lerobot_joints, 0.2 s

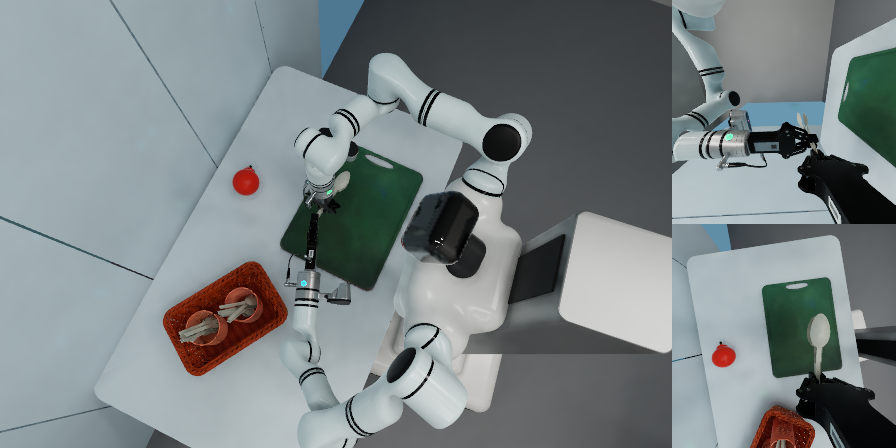R joints 79 89 -121 -84 -100 -102 -7, 307 -73 262, 0 0 -100, -98 20 0, 9. L joints -21 -97 143 68 -2 48 59, 316 -40 264, 32 -95 0, 0 0 -100, 3. Camera 138 242 1312, 11 -26 -96, -92 -39 0
{"right_j1.pos": 78.8, "right_j2.pos": 89.5, "right_j3.pos": -121.1, "right_j4.pos": -84.3, "right_j5.pos": -100.1, "right_j6.pos": -102.5, "right_j7.pos": -7.2, "right_grip.pos": 15, "left_j1.pos": -20.7, "left_j2.pos": -97.2, "left_j3.pos": 142.6, "left_j4.pos": 67.9, "left_j5.pos": -2.4, "left_j6.pos": 48.3, "left_j7.pos": 59.2, "left_grip.pos": 6}

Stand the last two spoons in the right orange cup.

{"right_j1.pos": 78.7, "right_j2.pos": 89.4, "right_j3.pos": -121.0, "right_j4.pos": -84.2, "right_j5.pos": -100.3, "right_j6.pos": -102.6, "right_j7.pos": -7.5, "right_grip.pos": 75, "left_j1.pos": -20.7, "left_j2.pos": -97.2, "left_j3.pos": 142.6, "left_j4.pos": 68.0, "left_j5.pos": -2.4, "left_j6.pos": 48.3, "left_j7.pos": 59.2, "left_grip.pos": 0}
